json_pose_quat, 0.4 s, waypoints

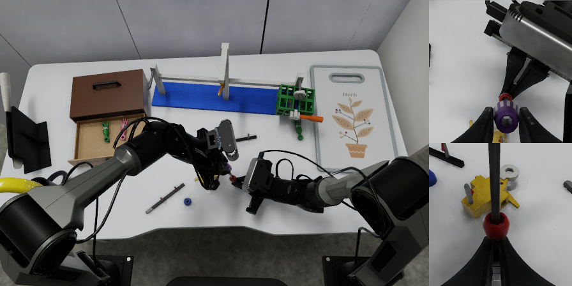R 233 -32 38, 30 77 -56, 93 -36 0, 5. L 245 4 144, -1 -52 -86, -98 -16 11, 21. Camera 3 -5 844, 40 4 -92, 0 -100 -4
{"right": {"position": [0.233, -0.032, 0.038], "rotation": [0.265, -0.727, -0.500, -0.388], "gripper": 0.005}, "left": {"position": [0.245, 0.004, 0.144], "rotation": [0.210, 0.742, -0.614, 0.166], "gripper": 0.021}}

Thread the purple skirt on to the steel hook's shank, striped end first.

{"right": {"rotation": [0.266, -0.727, -0.500, -0.388], "gripper": 0.000}, "left": {"position": [0.244, 0.002, 0.133], "rotation": [0.209, 0.740, -0.617, 0.167], "gripper": 0.000}}
